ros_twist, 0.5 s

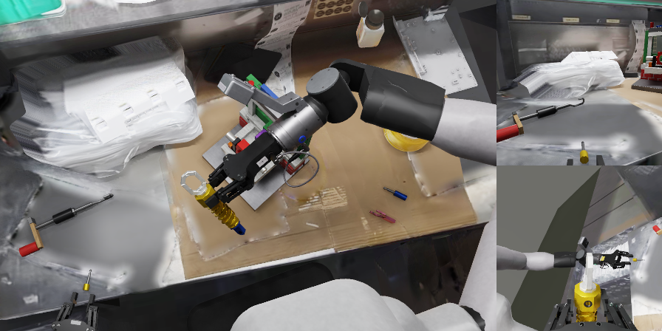R 323 50 300, -32 92 -21, 71 9 -70, 32. L 273 371 13, 88 -46 -12, -46 -89 0, 31. Camera 108 61 1099, 29 -10 -95, -34 -94 0

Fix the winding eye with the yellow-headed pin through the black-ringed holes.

right_twist: {linear: {x: 0.000, y: 0.000, z: 0.000}, angular: {x: 0.00, y: 0.00, z: 0.00}}
right_gripper: {position: 0.000}
left_twist: {linear: {x: 0.020, y: -0.011, z: -0.004}, angular: {x: 0.00, y: 0.00, z: 0.00}}
left_gripper: {position: 0.030}
